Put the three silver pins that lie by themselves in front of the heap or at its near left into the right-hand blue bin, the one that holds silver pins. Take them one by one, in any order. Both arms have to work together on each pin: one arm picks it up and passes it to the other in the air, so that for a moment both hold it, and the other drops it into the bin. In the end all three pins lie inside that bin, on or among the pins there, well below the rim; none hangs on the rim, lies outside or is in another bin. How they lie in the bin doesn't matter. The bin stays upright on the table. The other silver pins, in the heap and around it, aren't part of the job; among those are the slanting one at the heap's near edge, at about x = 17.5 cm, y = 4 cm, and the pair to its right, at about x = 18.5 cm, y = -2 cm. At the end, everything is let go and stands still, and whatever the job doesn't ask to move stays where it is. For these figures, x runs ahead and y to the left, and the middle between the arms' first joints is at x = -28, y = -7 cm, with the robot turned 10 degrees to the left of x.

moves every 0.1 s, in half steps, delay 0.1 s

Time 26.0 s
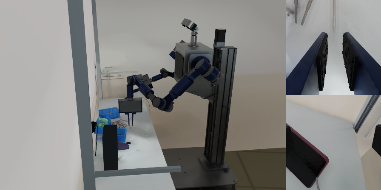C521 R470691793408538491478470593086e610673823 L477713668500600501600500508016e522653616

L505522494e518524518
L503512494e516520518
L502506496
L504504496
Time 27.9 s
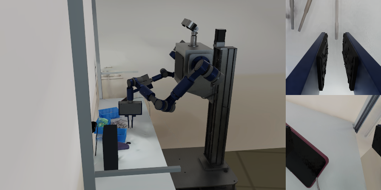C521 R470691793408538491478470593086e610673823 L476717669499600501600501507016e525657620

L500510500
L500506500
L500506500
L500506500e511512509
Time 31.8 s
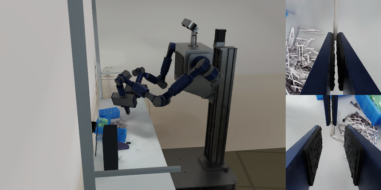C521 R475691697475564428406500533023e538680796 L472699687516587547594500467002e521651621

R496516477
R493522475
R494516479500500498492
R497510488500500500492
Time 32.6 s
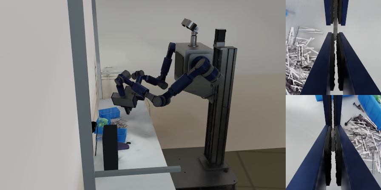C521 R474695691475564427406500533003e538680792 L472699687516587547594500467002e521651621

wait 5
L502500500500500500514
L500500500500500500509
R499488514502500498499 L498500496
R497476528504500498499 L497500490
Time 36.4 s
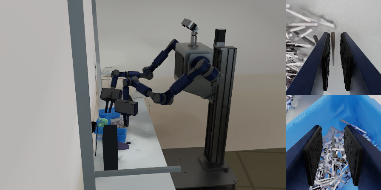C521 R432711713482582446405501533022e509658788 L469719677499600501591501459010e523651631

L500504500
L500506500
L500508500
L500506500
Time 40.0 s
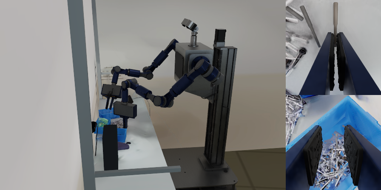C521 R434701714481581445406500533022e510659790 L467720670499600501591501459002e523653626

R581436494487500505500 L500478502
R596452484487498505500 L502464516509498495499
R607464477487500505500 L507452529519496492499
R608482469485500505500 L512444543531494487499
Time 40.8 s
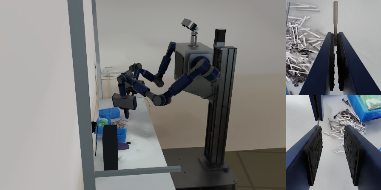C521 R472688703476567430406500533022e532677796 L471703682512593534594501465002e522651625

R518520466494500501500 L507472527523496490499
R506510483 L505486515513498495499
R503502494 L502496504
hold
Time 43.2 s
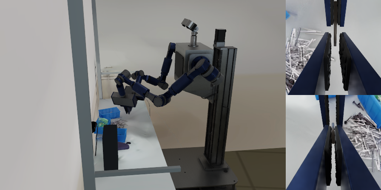C521 R474696692475564428406500533002e539680791 L472698687516587548595501467010e522652624

R497478528504500498499 L494500483
R474470541508500497499 L487506471490496503500
R452464551511500495499 L484514460479490506500
R428470555512500497499 L480522456467484511500
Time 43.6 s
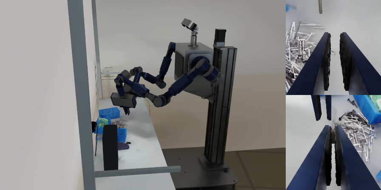C521 R470691699476568431406500533002e533677792 L471699683514589544595501469009e522652623

R408478557515500495499 L477528451459480512500
R398496552515500495499 L479534454457480510500
R393514547515500495499 L478536458455480507500
R404540538515500495499 L483536468463484506500
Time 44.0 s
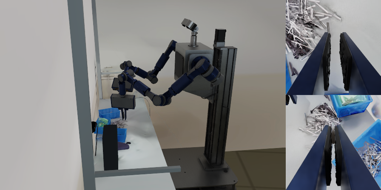C521 R451689710479576438405500532002e518667793 L466705673502599517599500484009e521651625

R419564530513500495499 L488534479474488503500
R444572516508502497499 L493532489488494501500
R467578507506502497499 L498528498
R484562500 L500522500
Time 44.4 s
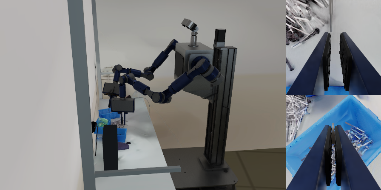C521 R436703716481581445406501533002e511660791 L464712669500600501600500491009e521649629

R494542497 L500516500
R498522498 L500508500
R500506500
hold
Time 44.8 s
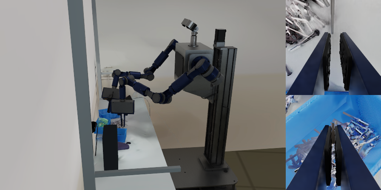C521 R434711716481582446406500533002e511660790 L464715669500600501600500491009e521649629

hold
R500500500500500500521 L498508502500502502500
R500500500500500500521 L496514504
R500500498500500500509 L498516504500502500500
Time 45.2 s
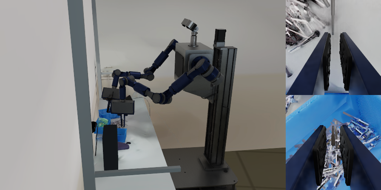C521 R434711716481582446406500533018e511660790 L464716670499600501600501491009e522650629

L498514502
L498510500
L500510500
L500508500
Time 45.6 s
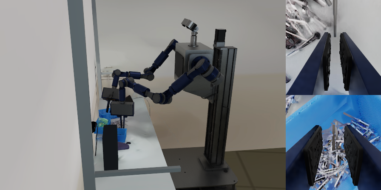C521 R434711716482582446406501533022e511660790 L463719669499600501600501490009e522650629

L500506500
hold
L500504500
hold
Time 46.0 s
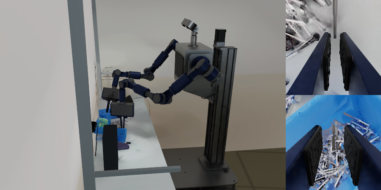C521 R434711716482582446406501533022e511660790 L463720669499600501600501490009e522650629

hold
hold
hold
R504482502 L500500500500502500491
R506466505 L500502500500502500491
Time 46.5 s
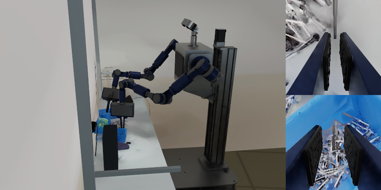C521 R434710716482582446406501533022e511661790 L463720669499600501599501490006e522650629

R518446504496500502500
R530432503494500503500
R555432498492500503500 L500490500
R575436492490500503500 L502478502
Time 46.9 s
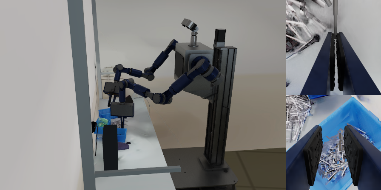C521 R439697716480580443406500533022e513662793 L463720669499600501599501489002e522650629

R592450483487498505500 L509464515510504499499
R599464474485498507500 L513454529520508498499
R600484466485500505500 L520448542533514493499
R597496460485500505500 L527444551543518492499
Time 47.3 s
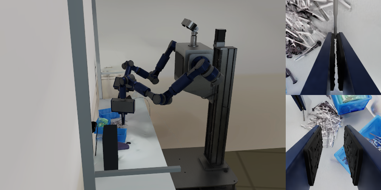C521 R458687711477572435406500533022e523671796 L465712674500599512599501484002e522651627

R577510454487500505500 L527446549543518490499
R564520448488500503500 L527448549543520488499
R537520458492500503500 L518460538533516489499
R518520466494500501500 L513472528525510493499
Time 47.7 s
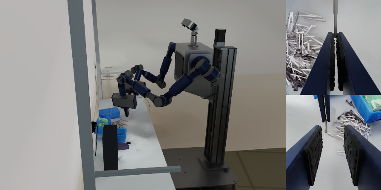C521 R474689701476566429405500533022e536679795 L471701685512591541596501470002e523653624

R506512483 L507484515512504497499
R502504496 L502496504
hold
hold
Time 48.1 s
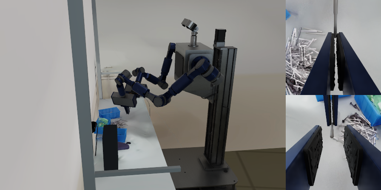C521 R475691698475564427406501533022e539681794 L472698687515587547595501468002e522652624

R499506494
R499512488
R498518482
R495522475
R496516481500500500492
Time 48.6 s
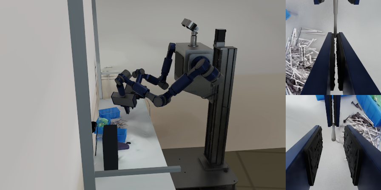C521 R475693696475564427406501533022e540681792 L472698687515587547595501468002e522652624

R497510490500500500492
R497504494500500500484
R498500498500500500486
hold
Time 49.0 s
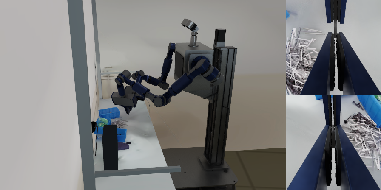C521 R474696693475564427406501533002e540681791 L472698687515587547595501467002e522652624

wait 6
L500500500500500500514
L500500498500500500514
R499490514502500500499 L497498490500500500507
R499478526504500498499 L494496479
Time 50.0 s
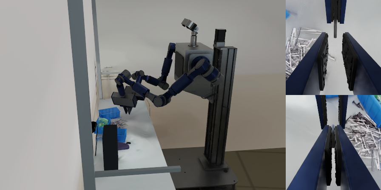C521 R474696693475564428406500533002e539681791 L472698687515587547595501467015e522652624

R476468542508500497499 L489488469
R454462554512500497499 L486480460
R428468557514500497499 L486474460
R411478559515500495499 L486472460
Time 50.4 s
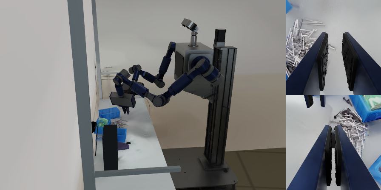C521 R468689702477570432405500533002e530676793 L470695680515587548595501468015e521650620

R400496556515500495499 L489476471
R398512550515500495499 L492480481
R410542539513502495499 L495490489
R420564530513500495499 L498498496
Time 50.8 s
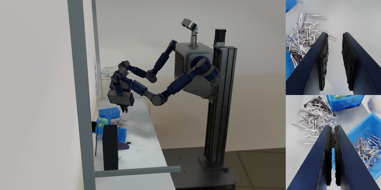C521 R450690712480577439405500532002e517666793 L468691675515587548595501468015e519648618

R446576519511500495499
R465574506506502499499
R486560501
R496546500
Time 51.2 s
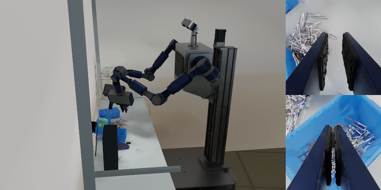C521 R436706717481581445406500533002e512662791 L467690674515587548595502468015e519647617

R500522500
R500504498
hold
hold
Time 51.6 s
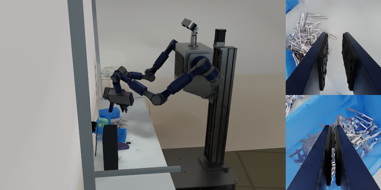C521 R436711717481582446406500533002e513663791 L467690674515587548595502468015e519647617

hold
hold
R500500500500500500521
R500500500500500500521
R500500500500500500510
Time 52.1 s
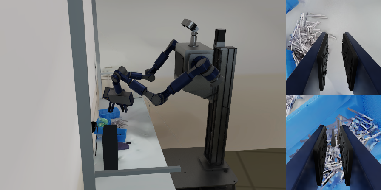C521 R436711717481582446406500533013e513663791 L467690674515587548595502468015e519647617

hold
hold
hold
R500482502
R502466504
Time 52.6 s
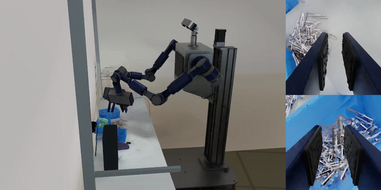C521 R436710717481582446406500533022e513663791 L467690674515587548595502468015e519647617

R503444508
R503428512
R502426516
R504426517
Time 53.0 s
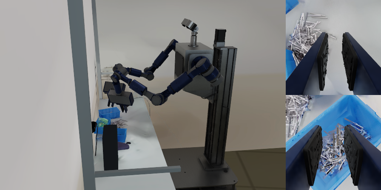C521 R437698719481582446406500533022e510660792 L467690674515587548595502468015e519647617

R505440515
R503458512
R501478506
R500496502
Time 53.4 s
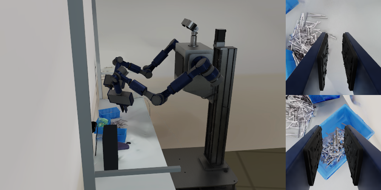C521 R438687721481582446406500533022e508657794 L467690674515587548595502468015e519647617

hold
hold
hold
hold
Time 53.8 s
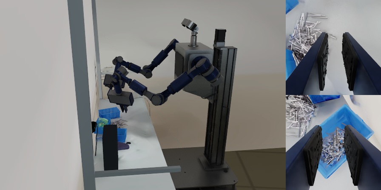C521 R438686721481582446406500533022e507657794 L467690674515587548595502468015e519647617

hold
hold
hold
hold
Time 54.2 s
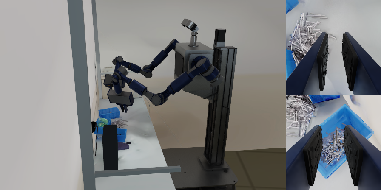C521 R438686721481582446406500533022e507657794 L467690674515587548595502468015e519647617

hold
hold
hold
hold
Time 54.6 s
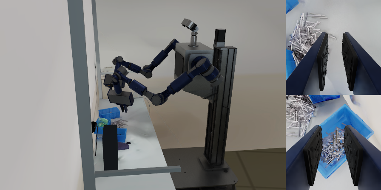C521 R438686721481582446406500533022e507657794 L467690674515587548595502468015e519647617

done
